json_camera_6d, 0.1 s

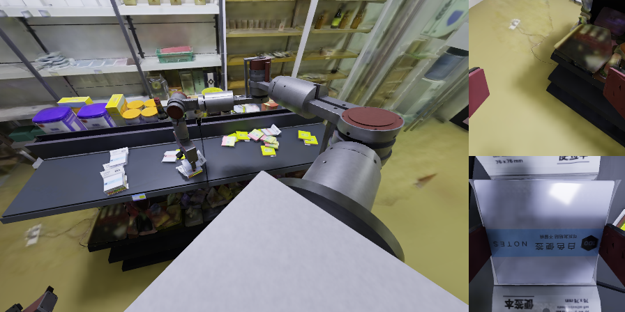R -225 30 819, -2 66 75, -57 -62 54, 76. L -722 529 574, -60 8 80, 64 -56 53, 84. Base. Head -49 49. Camera 700, 2 -67 -74
{"right": {"position": [-0.225, 0.030, 0.819], "rotation": [-0.823, 0.414, -0.388, -0.567, -0.622, 0.539], "gripper": 0.076}, "left": {"position": [-0.722, 0.529, 0.574], "rotation": [-0.485, -0.828, -0.282, 0.640, -0.556, 0.531], "gripper": 0.084}, "base": [0.000, 0.000, 0.000], "head": [-0.850, 0.848]}

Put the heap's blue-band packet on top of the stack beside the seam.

{"right": {"position": [-0.226, 0.036, 0.826], "rotation": [-0.823, 0.414, -0.388, -0.567, -0.622, 0.539], "gripper": 0.064}, "left": {"position": [-0.722, 0.529, 0.574], "rotation": [-0.484, -0.828, -0.282, 0.640, -0.555, 0.531], "gripper": 0.084}, "base": [0.000, 0.000, 0.000], "head": [-0.848, 0.849]}
